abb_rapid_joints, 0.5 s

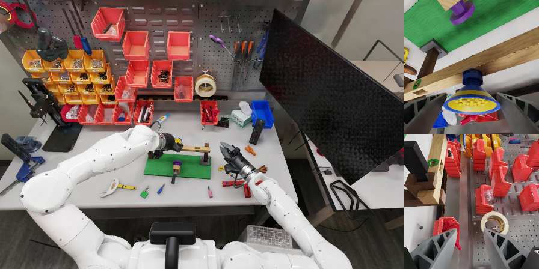R joints 28 4 -41 -120 -9 -11 -11, 511 -186 221, 78 62 0, 2 -3 100, 31. L joints -57 -55 48 -102 41 -35 -9, 533 41 209, 53 -37 -76, 57 82 0, 58. Camera -81 -61 1046, 62 -2 -78, 0 -100 3
T_ROB_R: MoveAbsJ [28.1,3.7,-40.8,-119.7,-9.2,-11.1,-10.7], vmax, fine, tool0;
T_ROB_R: g_MoveTo 31.1;
T_ROB_L: MoveAbsJ [-57.1,-55.2,47.8,-102.2,41.3,-35.4,-9.3], vmax, fine, tool0;
T_ROB_L: g_MoveTo 57.5;

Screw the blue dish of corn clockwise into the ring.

T_ROB_R: g_MoveTo 31.0;
T_ROB_L: MoveAbsJ [-50.5,-53.7,48.0,-88.8,74.6,-34.7,30.3], vmax, fine, tool0;
T_ROB_L: g_MoveTo 54.9;
